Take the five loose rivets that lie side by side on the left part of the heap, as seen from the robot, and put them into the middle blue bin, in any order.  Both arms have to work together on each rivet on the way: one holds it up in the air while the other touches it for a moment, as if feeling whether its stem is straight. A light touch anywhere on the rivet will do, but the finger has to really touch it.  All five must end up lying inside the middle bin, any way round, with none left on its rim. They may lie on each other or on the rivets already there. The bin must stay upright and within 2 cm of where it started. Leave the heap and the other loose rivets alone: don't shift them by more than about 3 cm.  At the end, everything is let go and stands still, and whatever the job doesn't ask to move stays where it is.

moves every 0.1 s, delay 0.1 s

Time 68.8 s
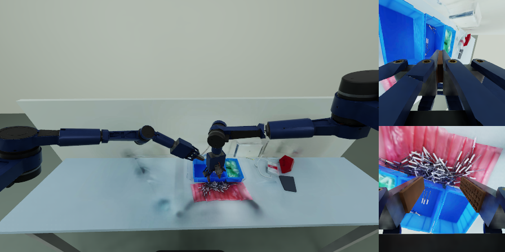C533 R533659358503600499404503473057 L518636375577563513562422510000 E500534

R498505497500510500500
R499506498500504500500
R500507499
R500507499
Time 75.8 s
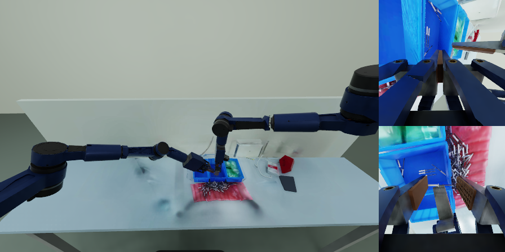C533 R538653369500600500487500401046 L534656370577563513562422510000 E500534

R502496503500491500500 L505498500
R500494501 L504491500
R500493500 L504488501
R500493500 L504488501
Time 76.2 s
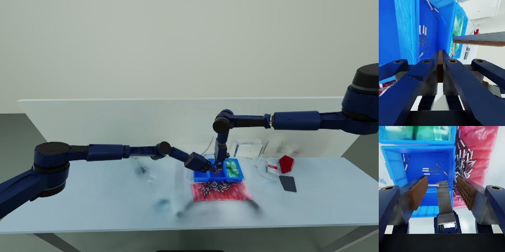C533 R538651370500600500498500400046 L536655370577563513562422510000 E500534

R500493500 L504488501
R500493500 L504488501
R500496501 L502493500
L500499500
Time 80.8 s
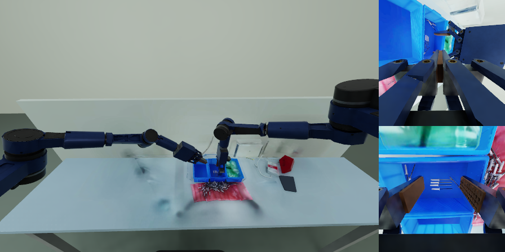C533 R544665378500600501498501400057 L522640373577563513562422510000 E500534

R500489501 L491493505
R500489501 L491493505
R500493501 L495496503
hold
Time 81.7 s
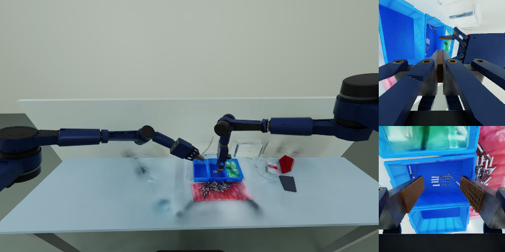C533 R543660377500600500489500401057 L518637375577563513562422510000 E500534

R495499492500517499500
R495500492501517499500
R494499492501517500500
R494499491500517500500
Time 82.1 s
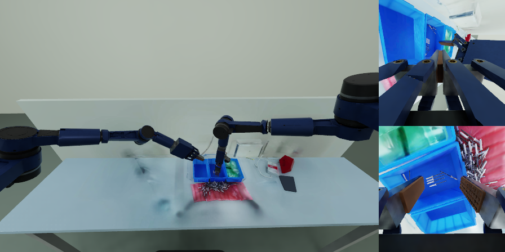C533 R541660373501600501462501408057 L518637375577563513562422510000 E500534

R495499493500517500500
R495500492500517500500
R494500492500517499500
R494499492500517499500
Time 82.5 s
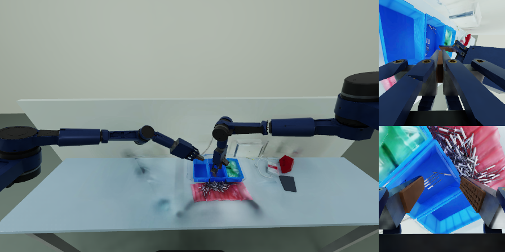C533 R539660370501600501438501422057 L518637375577563513562422510000 E500534

R494499492501518500500
R495500492501517500500
R495500492500517500500
R495499492500517500500
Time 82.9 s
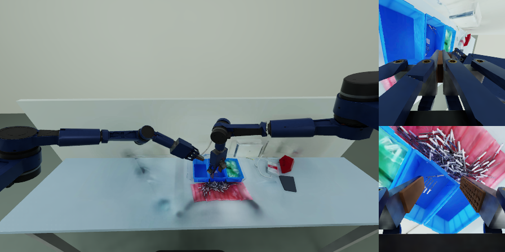C533 R537659366502600501418502443057 L518637375577563513562422510000 E500534

R494499492500517499500
R494500492500517499500
R494500492501517500500
R495500492501517500500
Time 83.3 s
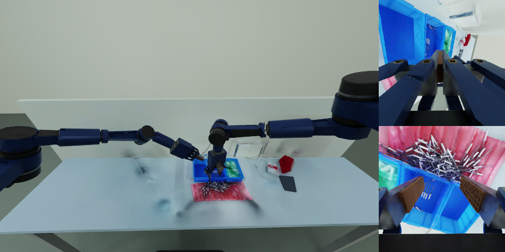C533 R534659363503600501405503467057 L518637375577563513562422510000 E500534

R495501492500517500500
R495504494500517500500
R496506495500516499500
R498504497500509499500
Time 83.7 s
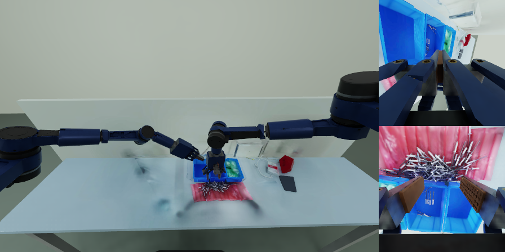C533 R532660360503600501400503494057 L518637375577563513562422510000 E500534

R499505498
R499507499
R499507499
R500505499
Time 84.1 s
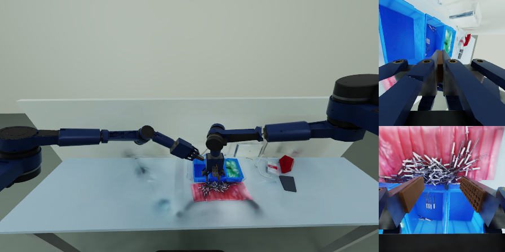C533 R532662359504600501400504499057 L518637375577563513562422510000 E500534

R500505499
R500505500
R500505500
R500505500
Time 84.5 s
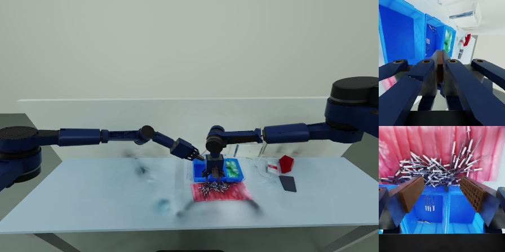C533 R532664359504600500400504499057 L518637375577563513562422510000 E500534

R500504500
R500503499
R500502500
R500503500
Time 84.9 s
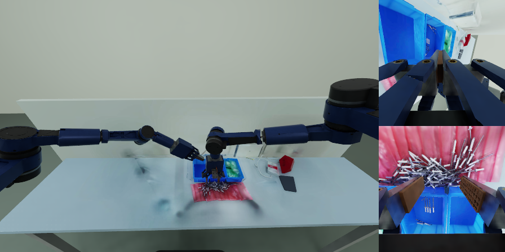C533 R532666359504600500400504499057 L518637375577563513562422510000 E500534

R500503500
R500503500
R500502500
R500502500
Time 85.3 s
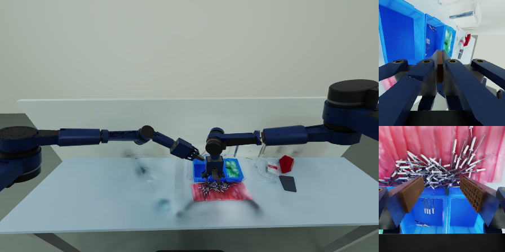C533 R532667359504600500400504499057 L518637375577563513562422510000 E500534

R500503500
R500503500
R500503500
R500503500
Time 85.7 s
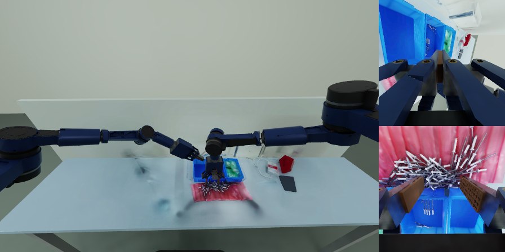C533 R532668359504600500400504499057 L518637375577563513562422510000 E500534

R500502500
R500502499
hold
hold
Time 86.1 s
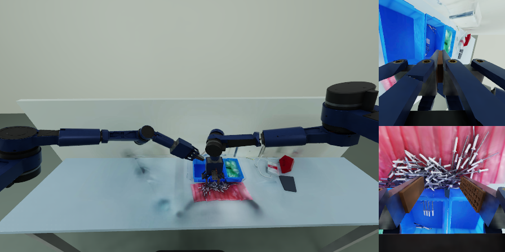C533 R532668359504600500400504499057 L518637375577563513562422510000 E500534

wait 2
R499503500499499500500
R498506500498498500500
R499506500
R500505499
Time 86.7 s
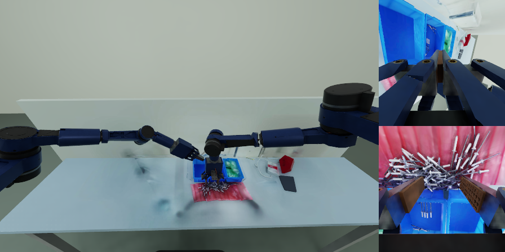C533 R531670359504600499400504497057 L518637375577563513562422510000 E500534

R501503500500500501495
R501501500500500501495
R500501500500500501492
R498501500500500501492
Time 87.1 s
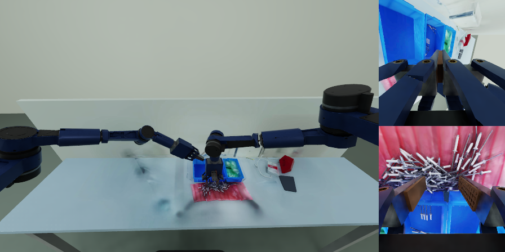C533 R531671359503600499400503497051 L518637375577563513562422510000 E500534

R499500500500500500492
R500500500500500499492
R500500500500500500495
R500500500500500500495
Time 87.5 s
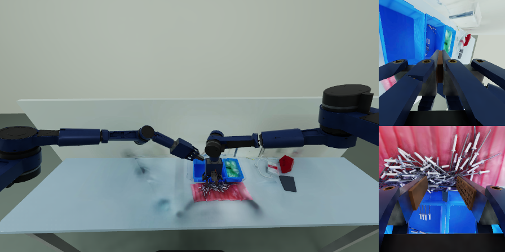C533 R531671359502600499400502497046 L518637375577563513562422510000 E500534

R501500500500500500506
R500498500
R501496500
R500492500 L503504501
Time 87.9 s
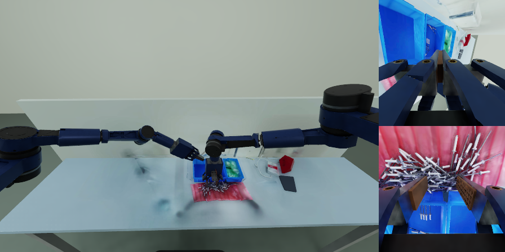C533 R531671359502600499400502497046 L518637375577563513562422510000 E500534

R500489500 L506508501
R500488501500499500500 L506508501
R500487501500498500500 L506509500
R500487501500497500500 L506509499
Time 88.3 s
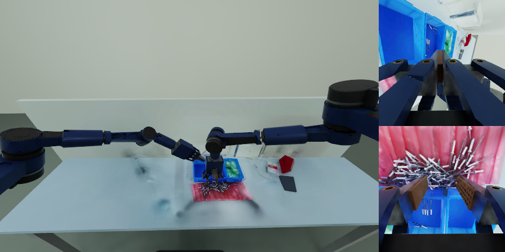C533 R531666359502600499400502496046 L520639375577563513562422510000 E500534

R500488500500497500500 L506509498
R500488500 L507508497
R500487501 L506508497
R501490502500492500500 L506508497
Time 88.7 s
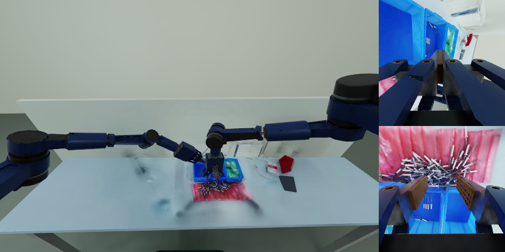C533 R531661358502600499400502493046 L523642375577563513562422510000 E500534

R501493502500484501500 L506508497
R501494502500484501500 L506508497
R502494504500484500500 L506507497
R503494504500483500500 L505507497
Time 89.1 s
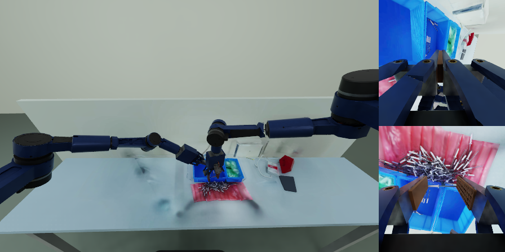C533 R532658359502600499404502471046 L525646374577563513562422510000 E500534

R503495504500483501500 L505507497
R503497505500484501500 L505507497
R503497506500484500500 L505507497
R503497506500483500500 L505507497
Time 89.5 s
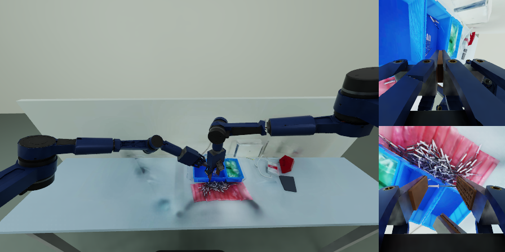C533 R533656361502600499415501447046 L527648372577563513562422510000 E500534

R503498505500483501500 L506507497
R504498505500484501500 L505507497
R504498506500484500500 L505507497
R504498506500483500500 L505506497
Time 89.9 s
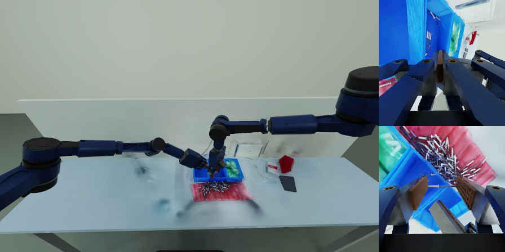C533 R534655364501600500433501426046 L529651371577563513562422510000 E500534

R503498505500483501500 L505506497
R504498505500484501500 L504506497
R504499506500484500500 L504506497
R503499506500483500500 L505506497
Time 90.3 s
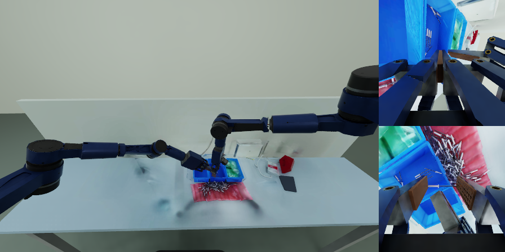C533 R536654366501600500455501411046 L531654370577563513562422510000 E500534

R503498505500483501500 L505505498
R504498505500484501500 L505504499
R504498506500484500500 L505504499
R503498506500483500500 L505505500
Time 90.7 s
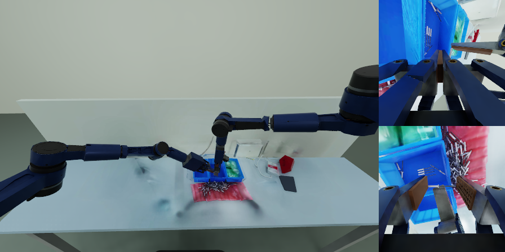C533 R537653368500600500480500402046 L533656370577563513562422510000 E500534

R503498505500483501500 L505504501
R502496503500492501500 L504497500
R501494501 L504491500
R500493500 L504489501
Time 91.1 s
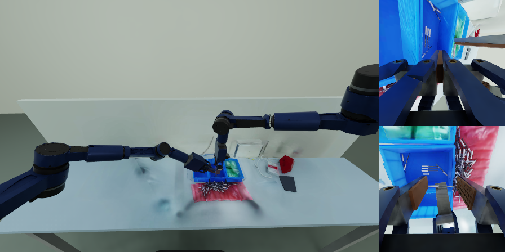C533 R538652370499600500498500400046 L535656370577563513562422510000 E500534

R500493500 L504488501
R501493500 L504488501
R500493501 L503489502
R500496501 L502494501
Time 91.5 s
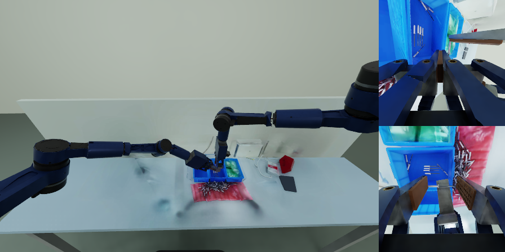C533 R538648370500600501498501400046 L537651370577563513562422509000 E500534

L501498500
hold
hold
L495500499
L490500499
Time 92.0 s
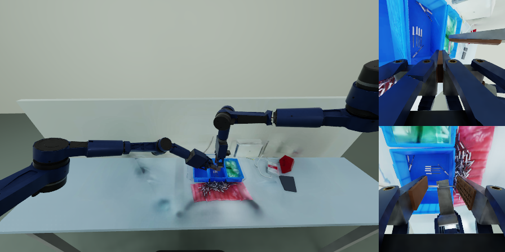C533 R539647371500600501498501400046 L537650370577563513562422509000 E500534

L489497500
L490495500
R502504502 L490494501
R505507505 L490493501
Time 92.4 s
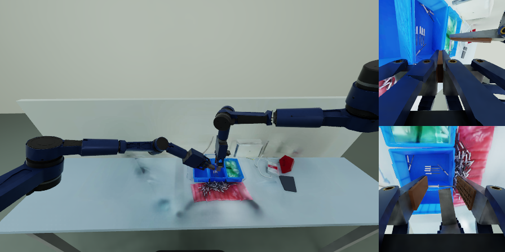C533 R539648371499600500498500400046 L533648369577563513562422510000 E500534

R506509505 L491493501
R505509505 L491494501
R505509505 L490494501
R506509505 L490493501
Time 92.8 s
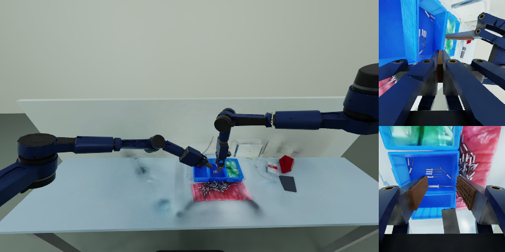C533 R541652373499600500498500400046 L529645370577563513562422509000 E500534

R506509505 L494496501
R506509505
R505509505
R505509505
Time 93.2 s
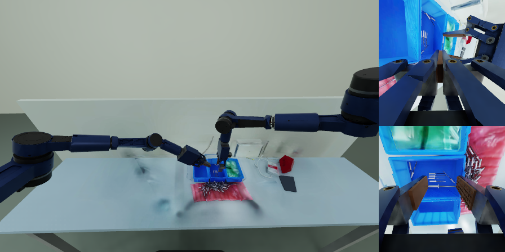C533 R543655375499600500498500400046 L527644370577563513562422510000 E500534

R505509504
R504510504
R503511504
R503511502
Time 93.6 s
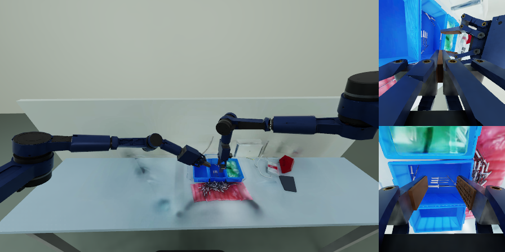C533 R545659377499600500498500400046 L527644370577563513562422510000 E500534

R502511501
R502512501
R501512500
R500512500
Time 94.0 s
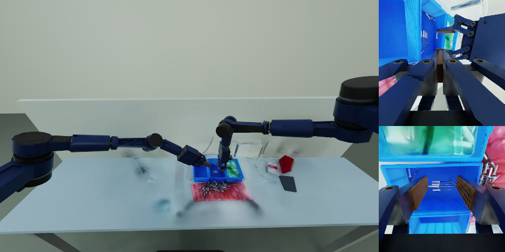C533 R546664378499600500497500400046 L527644370577563513562422510000 E500534

R500512500
R500512499
R500511499
R500511500
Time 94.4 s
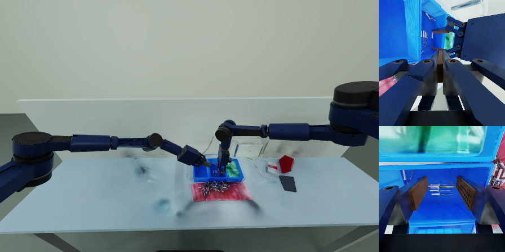C533 R546669378499600500497500400046 L527644370577563513562422510000 E500534

R500510500
R500507499
R500504499500500499514
R500501500500499499511
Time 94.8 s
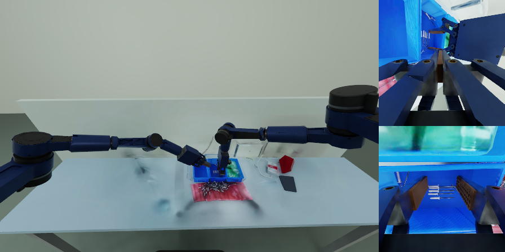C533 R546672378500600500498500400048 L527644370577563513562422510000 E500534

R499500500500499500507
hold
hold
hold
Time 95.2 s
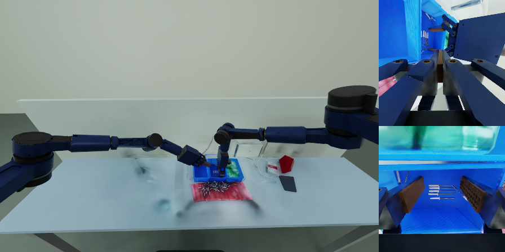C533 R546673378500600501498501400057 L527644370577563513562422510000 E500534

R500495500 L497498500
R500489500 L493495501
R500487501 L492493503
R500488501 L492493503
R500488500 L492493502
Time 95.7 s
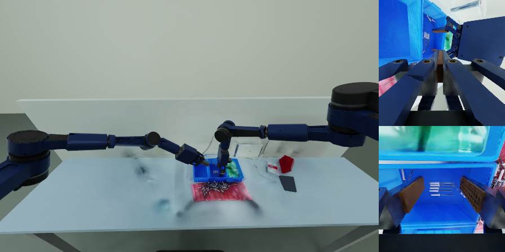C533 R546669378500600500499500400057 L524642371577563513562422509000 E500534

R500487500 L491493502
R500487501 L491493502
R500487501 L492493503
R500488501 L492494503500500500540
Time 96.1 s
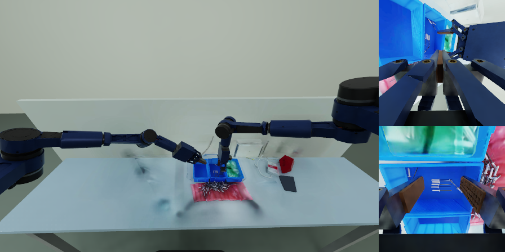C533 R546663378500600500499500400057 L521639371577563513562422509000 E500534

R500488501 L492494502500500500540
R500487500500500500519 L492493503500499500540
R500487501500501500519 L492493503500500500540
R500488501500501500513 L491493502500500500534
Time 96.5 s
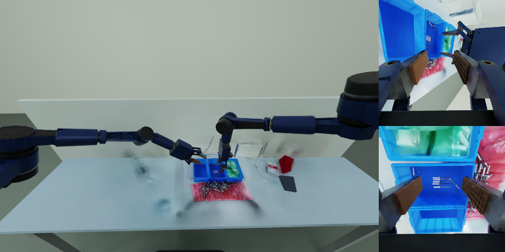C533 R546658378500600500498500400067 L517636372577563513562422510048 E500534

R500488500 L491493502500500500521
R500487500 L492493503500500500508
R500487501 L492493503
R500487501 L492493502
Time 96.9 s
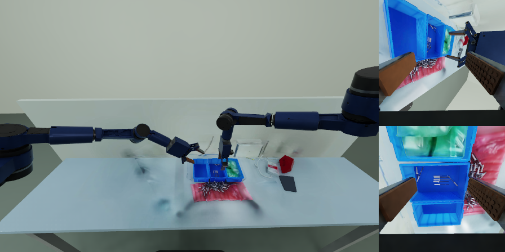C533 R546652378500600500498500400075 L514633373577563513562422510074 E500534

R500488501 L492494502
R500493501 L495496502
L499499501
hold
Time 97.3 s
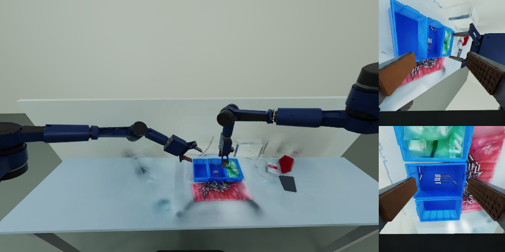C533 R546649378500600500498500400075 L511631374577563513562422511074 E500534

hold
hold
hold
hold
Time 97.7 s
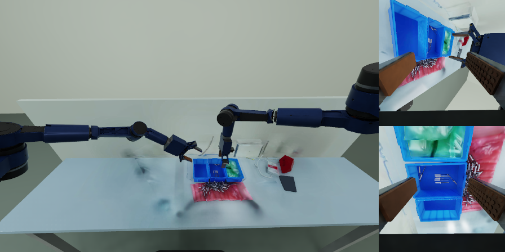C533 R546649378500600500498500400075 L511631374577563513562422511074 E500534

hold
hold
hold
hold
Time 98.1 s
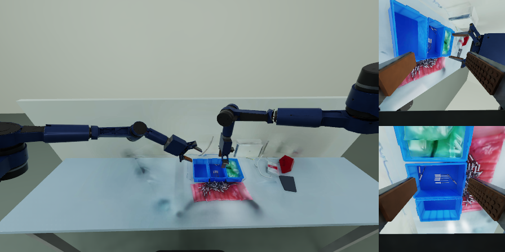C533 R546649378500600500498500400075 L511631374577563513562422511074 E500534

hold
hold
hold
hold
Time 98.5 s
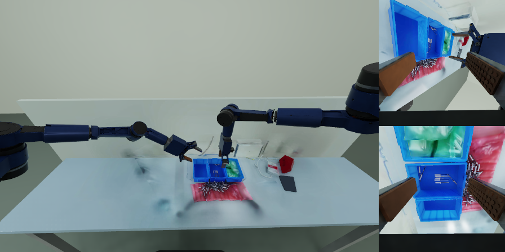C533 R546649378500600500498500400075 L511631374577563513562422511074 E500534

done
